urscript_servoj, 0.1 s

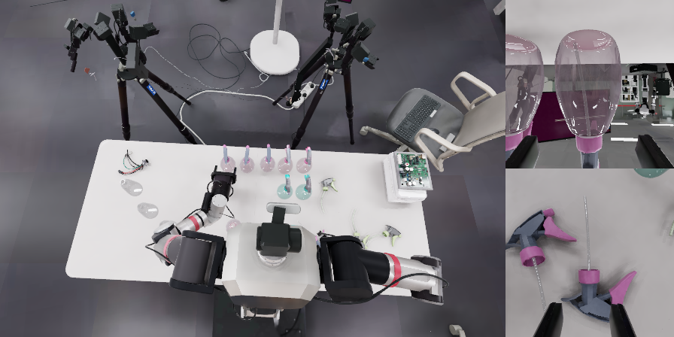R joints 8 -79 63 -118 60 26 2, 75 -281 82, 40 32 -86, 67 -74 4, 39. L joints -22 37 -47 -88 124 -40 -13, 420 210 117, 91 -4 -42, 4 100 0, 85. Camera -6 52 1386, 32 2 -95, 5 -100 0
servoj([0.1316, -1.3847, 1.1057, -2.0519, 1.0482, 0.4453, 0.0342]) # right
rq_move(143) # right
servoj([-0.3879, 0.6487, -0.8152, -1.5303, 2.1632, -0.6902, -0.2209]) # left
rq_move(8) # left

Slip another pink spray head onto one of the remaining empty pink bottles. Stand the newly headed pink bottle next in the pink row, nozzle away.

rq_move(144) # right
servoj([-0.3626, 0.6721, -0.8173, -1.5839, 2.1839, -0.7119, -0.1957]) # left
rq_move(7) # left
